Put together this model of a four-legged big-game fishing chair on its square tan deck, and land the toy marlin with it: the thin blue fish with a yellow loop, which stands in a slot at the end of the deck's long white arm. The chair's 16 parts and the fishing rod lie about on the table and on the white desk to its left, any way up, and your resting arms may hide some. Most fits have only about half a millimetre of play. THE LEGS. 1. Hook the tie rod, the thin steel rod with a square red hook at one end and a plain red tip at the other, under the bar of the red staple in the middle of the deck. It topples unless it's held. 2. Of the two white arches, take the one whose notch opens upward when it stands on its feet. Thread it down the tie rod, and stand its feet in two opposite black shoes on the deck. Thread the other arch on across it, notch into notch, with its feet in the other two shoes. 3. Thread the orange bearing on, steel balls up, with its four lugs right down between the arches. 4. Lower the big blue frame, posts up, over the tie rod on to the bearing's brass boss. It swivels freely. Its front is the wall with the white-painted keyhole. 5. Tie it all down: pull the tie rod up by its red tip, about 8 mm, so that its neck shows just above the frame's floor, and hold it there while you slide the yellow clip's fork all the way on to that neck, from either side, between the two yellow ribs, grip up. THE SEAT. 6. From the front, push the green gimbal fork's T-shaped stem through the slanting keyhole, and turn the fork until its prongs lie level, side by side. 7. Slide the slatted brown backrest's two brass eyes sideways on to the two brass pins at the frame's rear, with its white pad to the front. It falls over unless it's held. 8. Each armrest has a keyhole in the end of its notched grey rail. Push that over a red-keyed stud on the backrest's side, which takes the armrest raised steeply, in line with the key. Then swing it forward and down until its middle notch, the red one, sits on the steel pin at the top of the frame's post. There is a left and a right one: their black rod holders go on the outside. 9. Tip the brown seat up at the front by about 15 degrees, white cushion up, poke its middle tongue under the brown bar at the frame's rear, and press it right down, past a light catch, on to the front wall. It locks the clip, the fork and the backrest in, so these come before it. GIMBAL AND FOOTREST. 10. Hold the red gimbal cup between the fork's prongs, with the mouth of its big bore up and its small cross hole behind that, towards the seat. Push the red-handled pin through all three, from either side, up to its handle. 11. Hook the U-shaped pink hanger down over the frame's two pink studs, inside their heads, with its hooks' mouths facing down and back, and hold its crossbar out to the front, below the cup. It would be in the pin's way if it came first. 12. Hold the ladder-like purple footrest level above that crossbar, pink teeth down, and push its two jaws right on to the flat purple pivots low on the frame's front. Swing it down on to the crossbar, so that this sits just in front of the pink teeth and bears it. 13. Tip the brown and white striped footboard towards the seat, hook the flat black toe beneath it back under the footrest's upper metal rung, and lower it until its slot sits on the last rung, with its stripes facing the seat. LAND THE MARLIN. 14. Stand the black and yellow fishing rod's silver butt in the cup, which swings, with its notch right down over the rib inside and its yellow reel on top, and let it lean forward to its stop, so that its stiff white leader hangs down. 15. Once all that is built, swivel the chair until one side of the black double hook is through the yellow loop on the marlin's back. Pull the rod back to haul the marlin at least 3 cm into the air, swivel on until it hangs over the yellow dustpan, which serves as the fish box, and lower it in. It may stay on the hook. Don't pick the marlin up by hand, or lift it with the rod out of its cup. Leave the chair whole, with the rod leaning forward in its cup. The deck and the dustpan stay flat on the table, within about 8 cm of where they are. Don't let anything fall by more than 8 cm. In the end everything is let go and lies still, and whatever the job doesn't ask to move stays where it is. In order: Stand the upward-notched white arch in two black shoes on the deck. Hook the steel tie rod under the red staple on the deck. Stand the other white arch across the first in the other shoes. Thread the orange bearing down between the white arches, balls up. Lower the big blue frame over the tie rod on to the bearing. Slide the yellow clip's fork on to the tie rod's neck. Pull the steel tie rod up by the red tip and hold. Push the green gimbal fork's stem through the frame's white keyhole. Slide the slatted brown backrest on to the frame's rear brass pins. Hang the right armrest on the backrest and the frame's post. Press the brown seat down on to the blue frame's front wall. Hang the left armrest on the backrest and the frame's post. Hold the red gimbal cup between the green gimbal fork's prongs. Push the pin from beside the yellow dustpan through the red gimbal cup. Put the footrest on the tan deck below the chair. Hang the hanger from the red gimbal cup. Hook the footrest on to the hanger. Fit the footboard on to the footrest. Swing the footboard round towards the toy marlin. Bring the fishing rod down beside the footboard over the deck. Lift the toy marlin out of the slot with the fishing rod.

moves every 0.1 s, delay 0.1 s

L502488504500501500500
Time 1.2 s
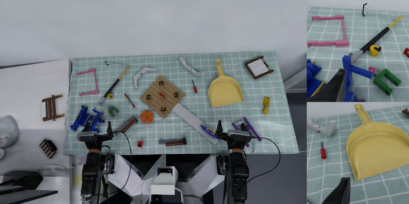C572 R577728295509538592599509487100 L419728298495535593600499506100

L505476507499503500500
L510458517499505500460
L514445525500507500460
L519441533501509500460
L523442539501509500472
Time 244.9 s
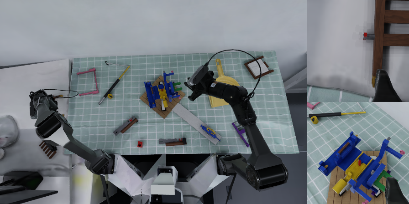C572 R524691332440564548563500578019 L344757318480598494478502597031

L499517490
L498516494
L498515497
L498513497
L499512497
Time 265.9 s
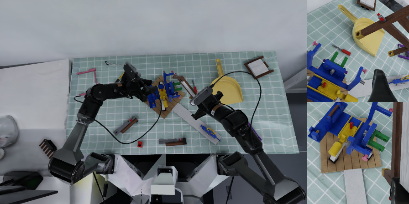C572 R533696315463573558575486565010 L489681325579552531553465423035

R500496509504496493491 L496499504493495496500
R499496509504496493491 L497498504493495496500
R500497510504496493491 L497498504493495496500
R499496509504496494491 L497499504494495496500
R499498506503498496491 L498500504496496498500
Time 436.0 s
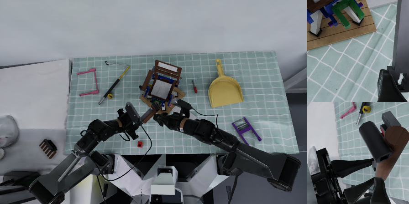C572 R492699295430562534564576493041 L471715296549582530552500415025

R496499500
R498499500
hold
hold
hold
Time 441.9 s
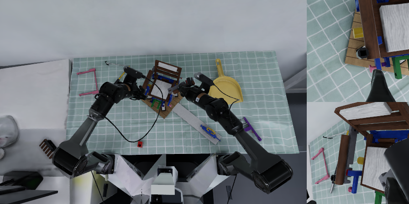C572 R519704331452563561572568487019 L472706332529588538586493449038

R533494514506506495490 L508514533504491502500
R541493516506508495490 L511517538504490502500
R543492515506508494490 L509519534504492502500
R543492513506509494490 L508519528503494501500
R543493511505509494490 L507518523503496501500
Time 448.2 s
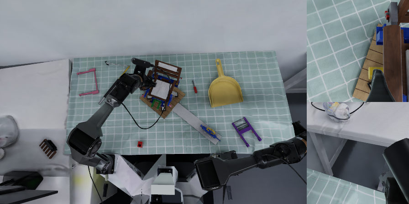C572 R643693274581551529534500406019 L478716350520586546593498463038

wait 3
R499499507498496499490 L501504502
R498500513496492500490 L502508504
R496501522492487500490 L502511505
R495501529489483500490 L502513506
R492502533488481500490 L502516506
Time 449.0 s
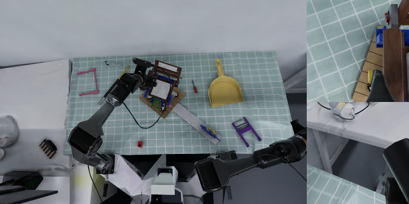C572 R641691279579550535544493410019 L479718351521586547593498462038

R491506534486480501490 L502518507
R490508533485479500490 L500514505499500500462
R489508533485479500490 L499508503499500500462
R488508532485479499490 L497504501500500500476
R486507532486479499490 L499503500500500500482
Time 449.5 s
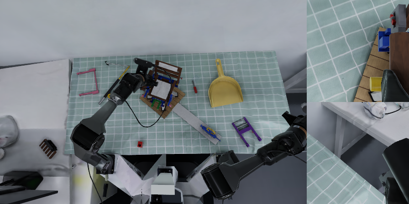C572 R638692291570556545564479426019 L480722353520586547593498462018

R485507531486479499490 L499503500499500500482
R484508531486479498490 L499503500499500500482
R483508531486478498490 L499503500
R482508530486478497490 L499503500
R480508529487478497490 L499503500
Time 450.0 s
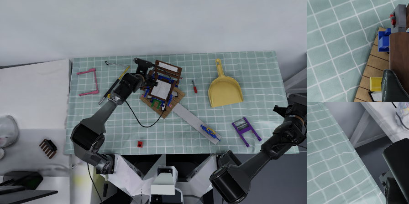C572 R632694304557562554582464455019 L480722353521586547592499462018

R479509529487478497490 L500503500
R478509528487478497490 L500503499
R477508527488478497490 L500503499
R475509526488478496490 L499503500
R474509525488478496490 L499502500
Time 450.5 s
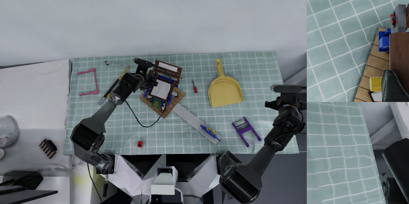C572 R624696315544568559588456484019 L480722353521586547592498462018

R474509524488478495490 L500502499
R473509523488478495490 L500502499
R472509522489478495490
R471509522489478495490
R473509519490479495490
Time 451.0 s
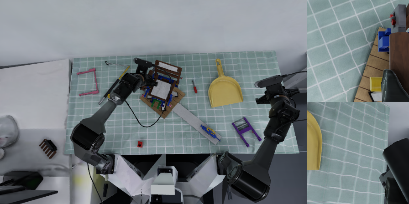C572 R614698325532573561584449517019 L480722353521586547592498462018

R475509516491481495490
R479508512492484496490
R486507508494490498490
R489506506494492499490
R489506505495493499490
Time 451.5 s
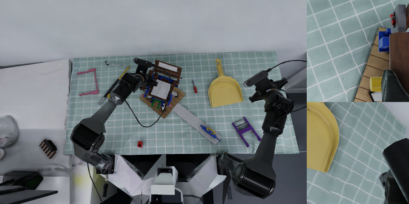C572 R606700331523576561575446539019 L480722353521586547592498462018

R489506505495492499490
R489506505495493499490
R490506505495493499490
R490506504496493499490
R490506504496493499490
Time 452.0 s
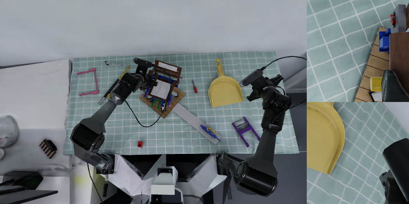C572 R602700333520577560569445547019 L479722353521586547593498462018

R493506503496495499490
R495505502496497500490
R497505500497498501490
R498504500497499501490
R498504500497499501490
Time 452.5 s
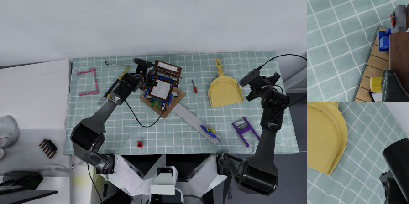C572 R601700334519578560567445550019 L479722353521586547593498462018

R498504500
R498504500
R498503500
hold
hold
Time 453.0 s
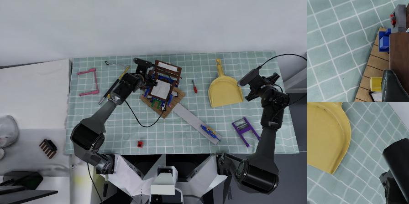C572 R600701334518579558567447552019 L479722353521586547593498462018

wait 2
R490501505498493498490
R479503510496486496490
R471505512495480494490
R468506512494478493490
R467506511494478493490
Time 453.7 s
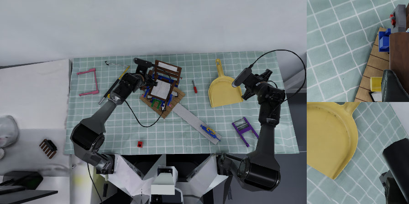C572 R592703338511582557553447566019 L479722353521586547593498462018

R467506510494478493490
R467506509495478493490
R466506508495478492490
R466506506495478492490
R466505505496478492490
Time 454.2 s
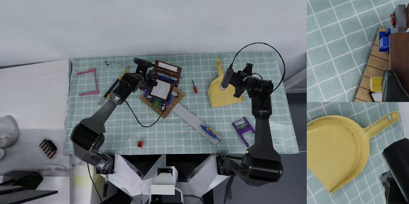C572 R578705342501585553524449582019 L479722353521586547593498462018

R466506504496478493490
R465506503496477493490
R464506501496477493490
R464506500496477492490
R464506499497478493490
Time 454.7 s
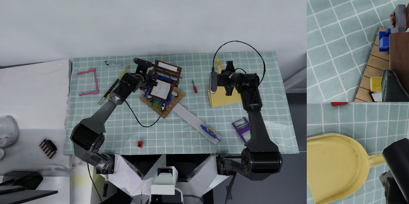C572 R562707344493588547491453588019 L479722353521586547593498462018

R465506498497478493490
R465506497497477493490
R464507496497477492490
R464507494497477492490
R464507493497477493490
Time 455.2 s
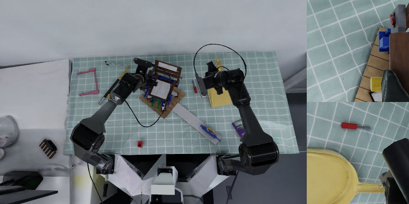C572 R548709344487590541462458582019 L479722353521586547593498462018

R464506491498477493490
R465506491498478493490
R476505493498485495490
R480504493498487496490
R481504493499488496490
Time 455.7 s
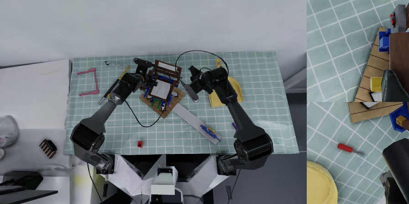C572 R534712341483593533436464568019 L479722353521586547593498462018

R482504493499488496490
R485503494499490497490
R488502496499493497490
R490502497499495498490
R491502497499496498490
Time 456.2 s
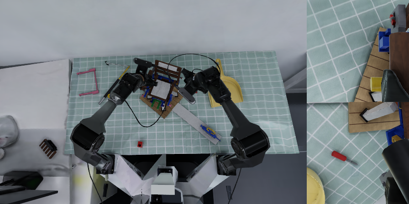C572 R527713340482593531427467560019 L479722353521586547593498462018

R493502498499496498490
R493501498500496498490
R493501498500496499490
R494501498500497499490
R496501498
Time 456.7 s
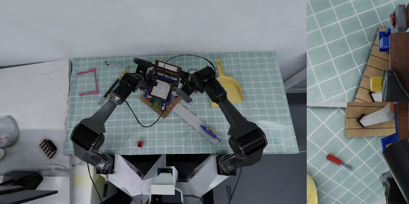C572 R523713340482594530424468556019 L479722353521586547593498462018

R498501498
R500500499
hold
hold
R502501499
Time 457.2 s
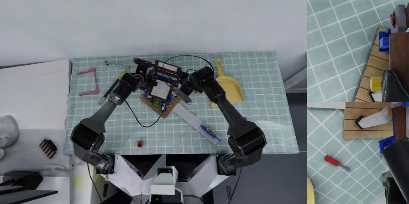C572 R523713340482594529423468555019 L479722353521586547593498462018

R502501499
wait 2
R498500500
R496500502
R493500503
R491499504
R493499503
R496499502
R499499501
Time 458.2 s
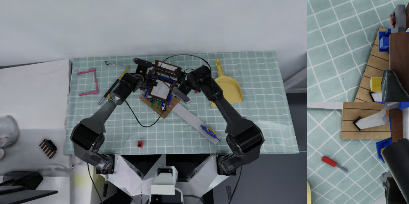C572 R520713341483594529422469554019 L479722353521586547593498462018

hold
hold
hold
hold
hold
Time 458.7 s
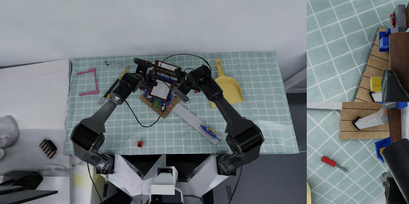C572 R520713341482594529422468555019 L479722353521586547593498462018

R498500501500501499490
R497500501
R497500501
R497500501
hold
hold
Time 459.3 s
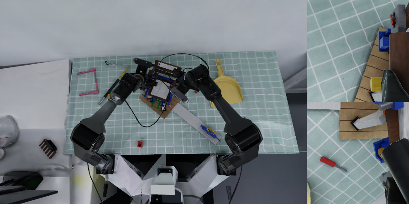C572 R519713341484594530423469555019 L479722353521586547593498462018

hold
R500499500
hold
R500500501
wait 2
R500501501
R499501500
hold
R499500499
hold
R499499499
R499499500
R499499501
R498499501
R497499501
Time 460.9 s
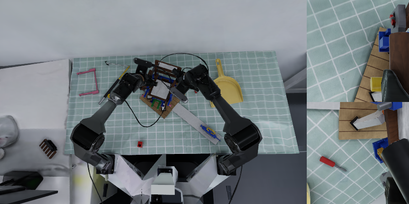C572 R519713342484594529423469556019 L479722353521586547593498462018

R496500501
R495500501
R496500501
R497500500
hold
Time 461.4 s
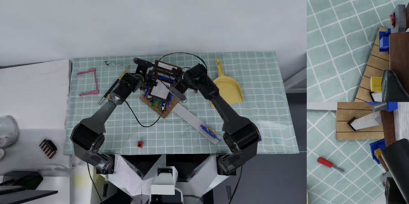C572 R518713342484594530423469555019 L479722353521586547593498462018

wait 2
R498500500
R496500501
R495500502
R495500502499501500490
R497501498504501498490
R497503495509501497490
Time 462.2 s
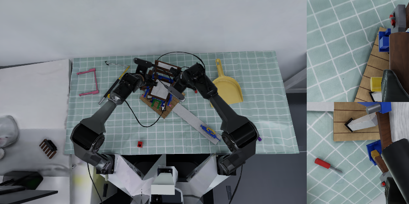C572 R516713343484594530423469556019 L479722353521586547593498462018

R497506494515500495490
R497507493519500494490
R497508493519500494490
R498507494517500495490
R498506495514500496490
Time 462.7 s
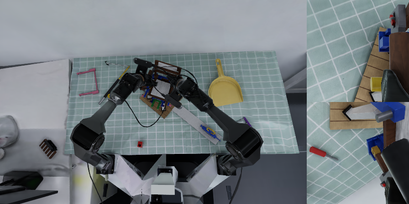C572 R515716340494586551419466548019 L479722353521586547593498462018

R499506495513500497490
R499506495513500497490
R500507496513499496490
R500504497509499498490
R501502498505499499490
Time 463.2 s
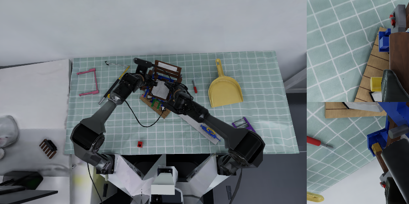C572 R515719339499576565417463542019 L479722353521586547593498462018

R501500498
hold
R501500498
hold
hold
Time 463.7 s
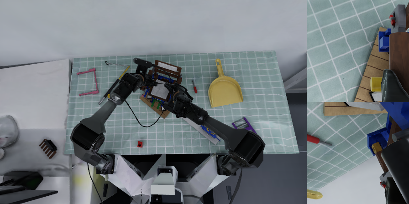C572 R515719339499575566417463541019 L479722353521586547593498462018

hold
hold
hold
hold
R501501499502500499490
R501503498504498498490
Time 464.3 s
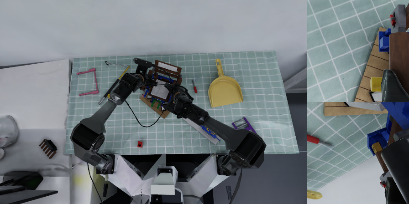C572 R515719339499575566417463540019 L479722353521586547592498462018

R501504498506499497490
R500504499507499497490
R500504499507500497490
R500504499506500498490
R500504499506500498490
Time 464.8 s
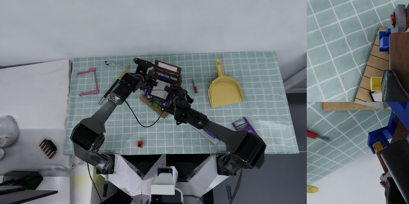C572 R515721338500568573414462535019 L479722353521586547592498462018

R501504500506501497490
R500504500507501497490
R500505500507500497490
R499504500505500497490
R499502500503500497490
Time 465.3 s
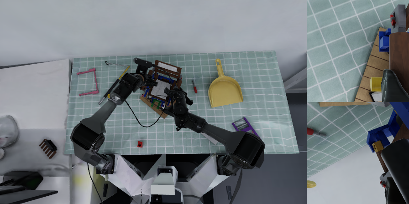C572 R515722338501563578414460533019 L480722353521586547592498462018

R499502500501500497490
R499502501501499497490
R499502501501499497490
R499502501500499497490
R500502501500499497490
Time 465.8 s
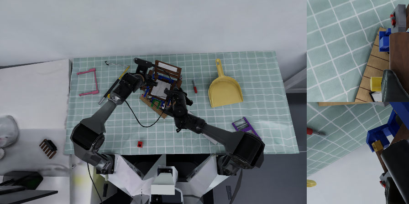C572 R515722337501562579415460533019 L480722353521586547592499461018

R499502501
hold
hold
hold
hold
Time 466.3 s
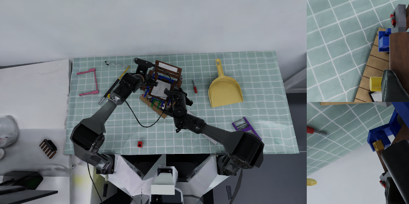C572 R515722337502562579414461533019 L480722353521586547592498462018

R499501501500499499514 L499501501500499500514
R499501500500499499514 L499500501500499500514
R499500500500499500512 L499500501500500500512
L501490504504501499500
R501500499499502503500 L503484506506501498500
R502500499499502502500 L503485505505501498500
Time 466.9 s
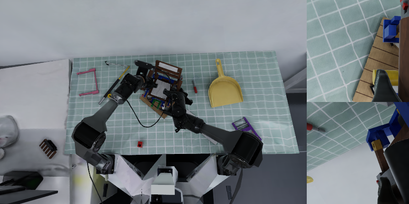C572 R514722338502561579412464530032 L479726351519588543593498463031

R502500499 L503487505505501498500
R502496495500503502500 L502485502504502498500
R503492491499504503500 L501482498502502499500
R503485482499503503500 L498476492
R503478476500503502500 L495471486
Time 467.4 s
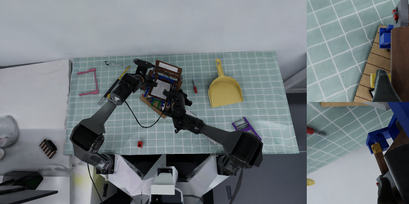C572 R514722335502563578414462533032 L479720352521586547592499462031

R504480482 L495480488
R505488491 L498490492
R505492497 L500498495
R505493500 L501500496
R504493500 L501500497
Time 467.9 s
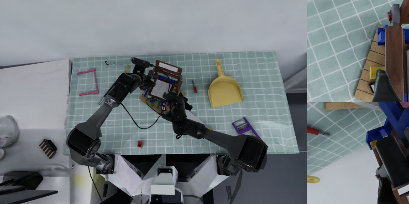C572 R514718331502563578414461534032 L478715350521586547592499462031

R504493500 L501500497
R503494500 L501500498
R502496500
R500498500
hold
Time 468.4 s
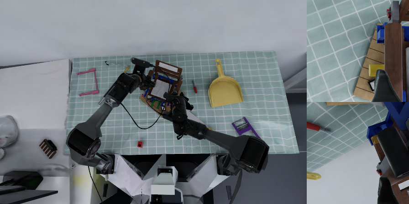C572 R515717331503562579414461534032 L478715349521586546592498462031

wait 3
R501495492498501503500 L500492493501501499500
R503490483497501506500 L499485487502502499500
R504488476494502511519 L497478476503505498500
R505491474492503513519 L495479467502508498500
R506497477492503511510 L495484468501507498500
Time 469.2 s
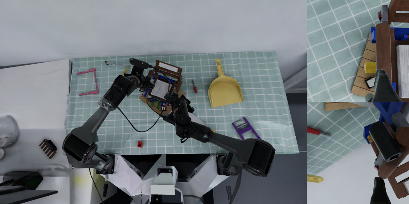C572 R515712326498564577419454536045 L477708345524584548591497458031

R505501478492503511500 L495487466502508498500
R504502478491502512500 L494488463503509498500
R503502479491502512500 L494490463503510498500
R501502478491502514500 L494490462504510498500
R498502478491502514500 L494492460504511497500
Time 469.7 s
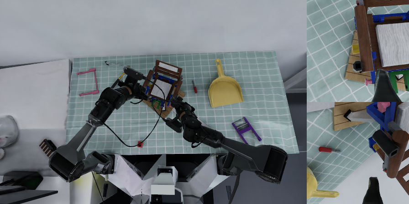C572 R517710316490572569430445546050 L474699329535580549584496446031

R496502479491501514500 L494494462504510497500
R494502479491501515500 L494496461505511497500
R493502478491501516500 L493498460506511496500
R493502480491501515500 L493499462506511496500
R491501480491501516500 L493501462507511496500
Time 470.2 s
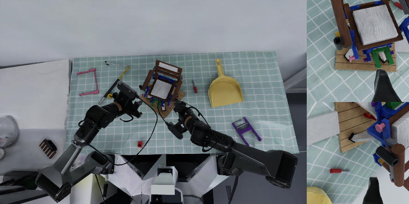C572 R516709308477575561443438554050 L471696312546574548575496433031

R490501479490501517500 L493503462508511496500
R490501481491501516500 L493505465507510496500
R488500480490501517500 L494507468507509496500
R486499478489502520500 L494508469507509496500
R484498477488503522500 L496507481505506497500
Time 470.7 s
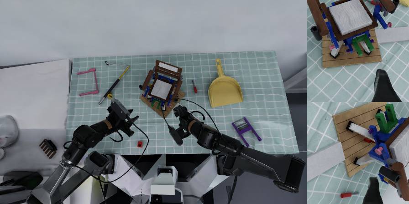C572 R513708300461576553457434562050 L468696297558566547564500423031

R482497477487503523500 L499506492502503498500
R480497478486503523500 L500504500
R478497479486503523500 L499505502
R477499481486504523500 L499505503
R476500484486505522500 L499505503
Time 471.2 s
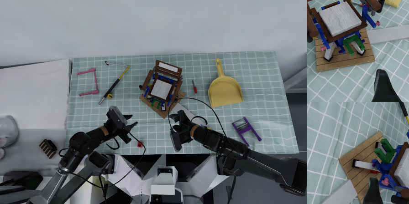C572 R506707292442569543479437575050 L467696293561564547560501420031

R473503486485505522500 L499504502
R471505488484506522500 L499502502
R468513490483506521500
R466520492482507519500
R466528492483507517500
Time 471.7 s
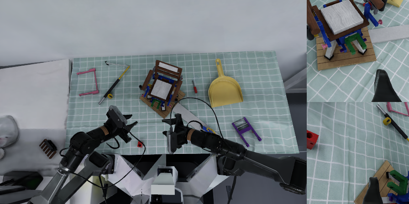C572 R495709287427558535502450587050 L467697294561564547561500421031

R466533492483507515500
R473528493486505512500
R476530492488505510500
R478533492488504509500
R478539491488503508500
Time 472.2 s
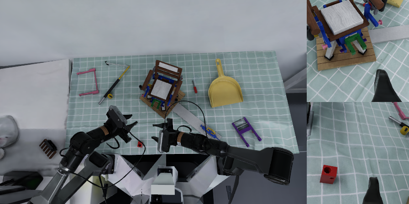C572 R484721284420553529514470594050 L467697294561564547561501421031

R485529493491502506500
R487528489492501505500
R488532487491500505500
R487540484489500505500
R491530488491500504500
